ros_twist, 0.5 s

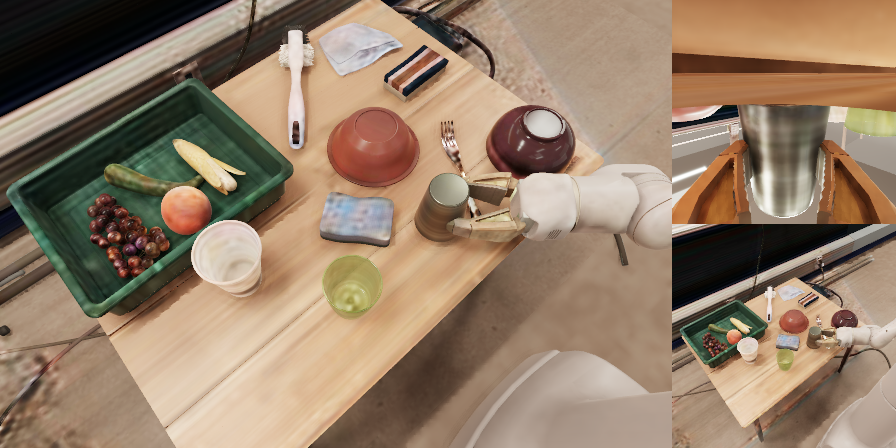R 404 -65 64, 75 65 -10, -65 76 -2, 68. Camera 297 271 618, 33 -31 -89, -69 -72 -1

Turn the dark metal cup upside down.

twist: {linear: {x: 0.002, y: -0.002, z: -0.017}, angular: {x: 0.01, y: 0.03, z: 0.00}}
gripper: {position: 0.094}
